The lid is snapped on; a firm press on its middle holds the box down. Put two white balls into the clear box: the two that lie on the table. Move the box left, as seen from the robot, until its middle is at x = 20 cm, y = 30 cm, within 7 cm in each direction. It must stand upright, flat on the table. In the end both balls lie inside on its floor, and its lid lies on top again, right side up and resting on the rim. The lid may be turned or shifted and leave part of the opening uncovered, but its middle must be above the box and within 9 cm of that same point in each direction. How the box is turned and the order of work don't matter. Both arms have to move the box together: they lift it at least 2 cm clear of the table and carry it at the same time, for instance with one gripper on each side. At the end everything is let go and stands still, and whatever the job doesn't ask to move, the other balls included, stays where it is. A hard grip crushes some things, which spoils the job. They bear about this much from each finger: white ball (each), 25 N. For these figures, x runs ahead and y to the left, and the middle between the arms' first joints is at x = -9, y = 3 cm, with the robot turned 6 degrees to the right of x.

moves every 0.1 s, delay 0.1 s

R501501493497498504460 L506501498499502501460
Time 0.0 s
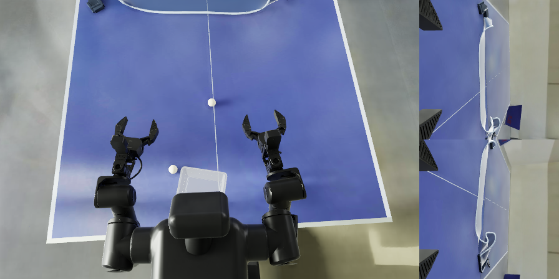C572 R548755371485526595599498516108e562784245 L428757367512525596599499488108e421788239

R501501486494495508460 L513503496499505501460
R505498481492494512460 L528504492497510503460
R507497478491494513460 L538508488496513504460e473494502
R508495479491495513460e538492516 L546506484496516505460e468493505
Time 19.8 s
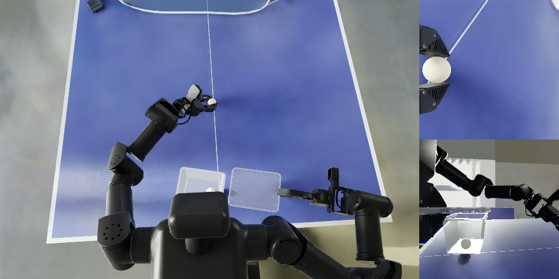C572 R565776290401507516507600499009e614734217 L501814408558567546562500422039e422751307

L499501500500500500506
hold
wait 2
L499491495499502501500
L499482490499504502500
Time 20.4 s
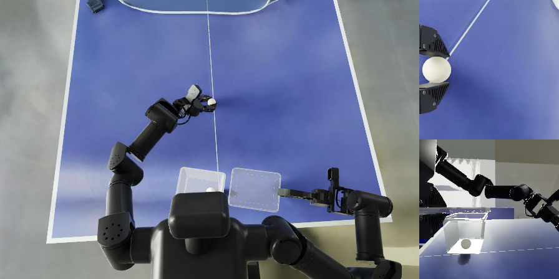C572 R565776290401507516507600499009e614734217 L501814408558567546562500421039e420751307

L497469473500508504500
L496464455499511506500
L494465444499513507500
L496467438500514507500
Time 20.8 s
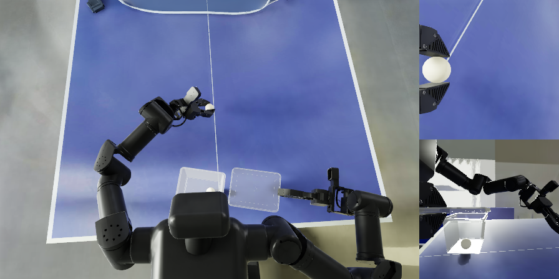C572 R565776290401507516507600499009e614734217 L498804394558573537552502415039e409747306

L494470436499514507500
L494470436499514507500
L493469437499514507500e477488492
L493470436499514507500e481488493
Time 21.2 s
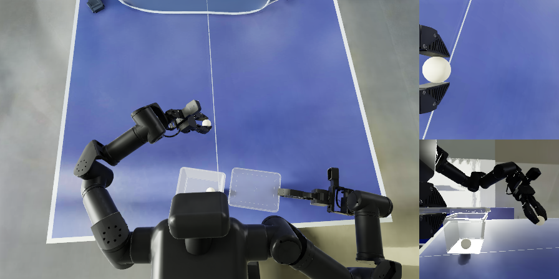C572 R565776290401507516507600499009e614734217 L494793367556580524535504406039e396741302

L494470437500514506500
L492472437500514506500
L491476436499513507500
L491480436499513507500
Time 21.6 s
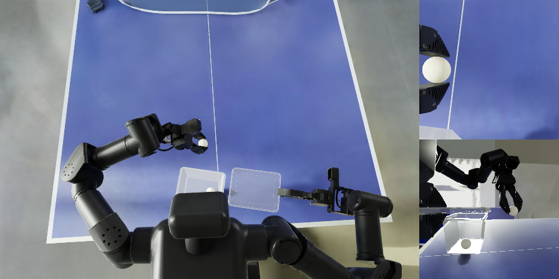C572 R565776290401507516507600499009e614734217 L491783340551585510515503401039e389736300

L491485436500514507500
L491489435500514507500e498486503
L492494438500513506500e499481505
L491497444500511506500
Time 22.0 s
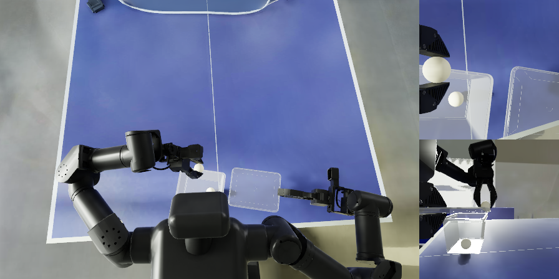C572 R565776290401507516507600499009e614734217 L487779312543590499495501400039e388731301

L492500461500508505500
L496499477501505503500e500481504
L498500490e498484502
hold
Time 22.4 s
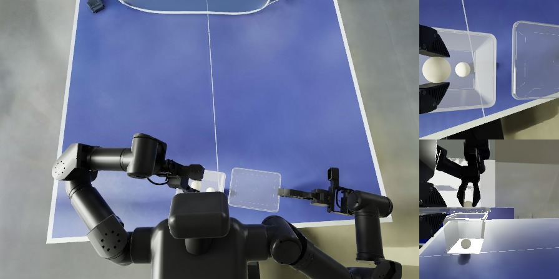C572 R565776290401507516507600499009e614734217 L485778297538593494486500401039e388725302

hold
L500499502
L500499502
hold
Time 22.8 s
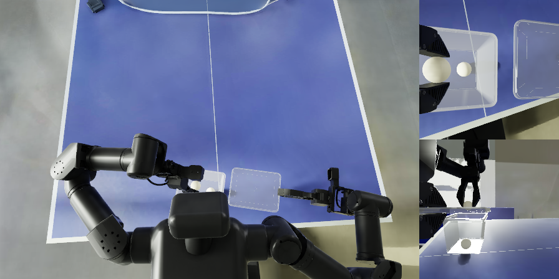C572 R565776290401507516507600499009e614734217 L484779297537593495486500401039e388724302

hold
L501510500
L502520500
L502536495
L502546494e493513491
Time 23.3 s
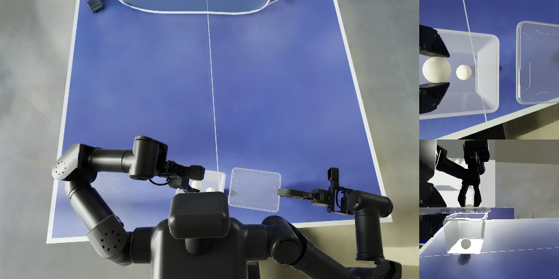C572 R565776290401507516507600499009e614734217 L485784299538593497486502401039e387727301

L501550490497501501500e493509491
L499550493
L500545494
L500540492
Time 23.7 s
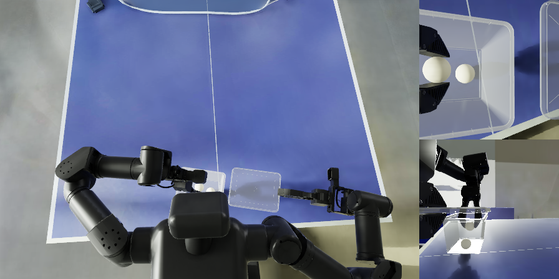C572 R565776290401507516507600499009e614734217 L487802298538593496485502401039e386733299

L500529494
L500522495
L500512497499500500514
L500506496499500500514
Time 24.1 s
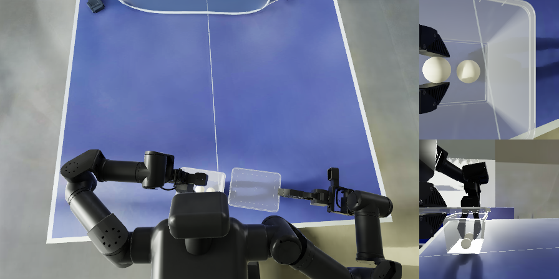C572 R565776290401507516507600499009e614734217 L487812297537593495486501401040e386736297

L500502498500500500511e500495502
Le500495502
hold
hold
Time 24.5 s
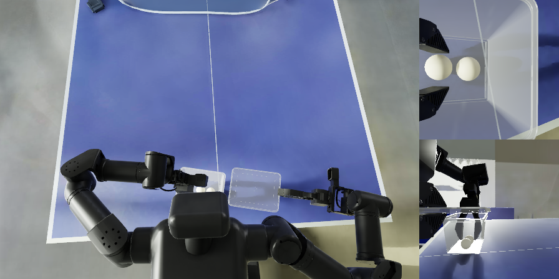C572 R565776290401507516507600499009e614734217 L487813296537593495485500401052e385736297

hold
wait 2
L499492500
L499483500
L499474503
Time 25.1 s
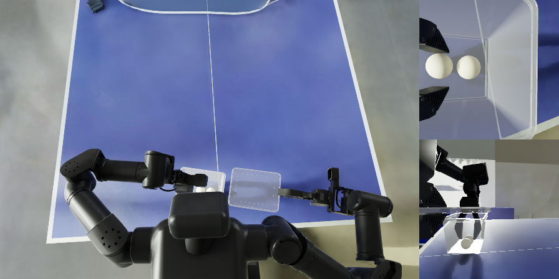C572 R565776290401507516507600499009e614734217 L487812296537593494485499401052e385735297

Re506486502 L498471503
Re506486502 L498461505
R501502499 L497454504e499470507
R490501501 L499449507e500464508
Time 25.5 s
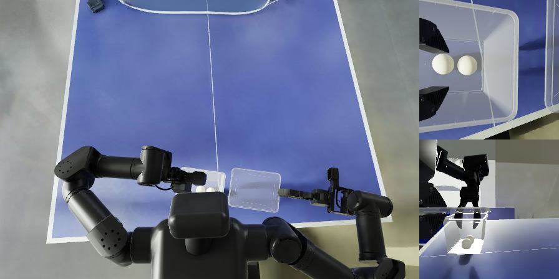C572 R565776290401507515507600499009e615731217 L485799295537593493485498401052e385729299

R479501502 L499449507
R462500502 L507452506502500496500
R450501503e500497498 L514455505501500492500
R443500503501500503491e502493499 L514466502500500492500e493480495
